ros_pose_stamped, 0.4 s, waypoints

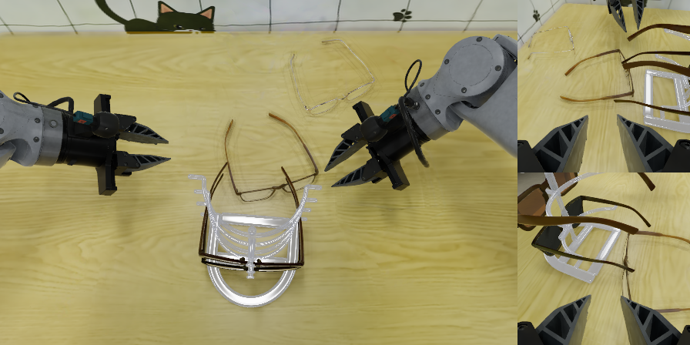R 357 -125 85, -31 70 -64, 94 32 -11, 26. L 382 134 115, 13 -79 -60, -99 -16 -1, 25. Camera 99 -10 849, 32 0 -95, 0 -100 0
right_pose: {position: {x: 0.3565, y: -0.1248, z: 0.0855}, orientation: {x: -0.544, y: -0.723, z: -0.206, w: 0.372}}
right_gripper: {position: 0.0261}
left_pose: {position: {x: 0.3824, y: 0.1339, z: 0.1151}, orientation: {x: 0.680, y: -0.581, z: 0.342, w: 0.288}}
left_gripper: {position: 0.0252}

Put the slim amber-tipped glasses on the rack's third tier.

right_pose: {position: {x: 0.3871, y: -0.1170, z: 0.0708}, orientation: {x: -0.533, y: -0.729, z: -0.187, w: 0.386}}
right_gripper: {position: 0.0264}
left_pose: {position: {x: 0.4092, y: 0.1386, z: 0.1038}, orientation: {x: 0.697, y: -0.556, z: 0.353, w: 0.283}}
left_gripper: {position: 0.0261}
